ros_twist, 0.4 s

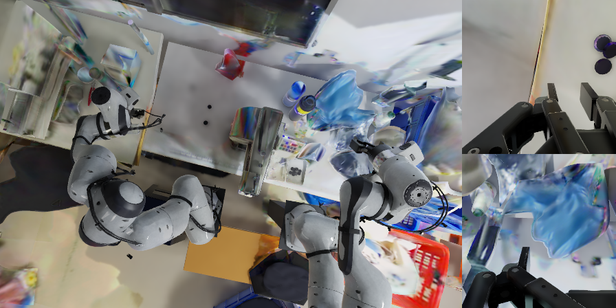R 351 -313 359, 49 0 -87, 0 100 0, 88. L 335 626 59, 0 0 -100, -16 99 0, 30. Camera 145 144 1326, 8 1 -100, 18 -98 0

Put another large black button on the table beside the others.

right_twist: {linear: {x: 0.000, y: 0.000, z: 0.000}, angular: {x: 0.00, y: 0.00, z: 0.00}}
right_gripper: {position: 0.088}
left_twist: {linear: {x: -0.044, y: 0.107, z: -0.026}, angular: {x: -0.02, y: 0.01, z: 0.03}}
left_gripper: {position: 0.029}
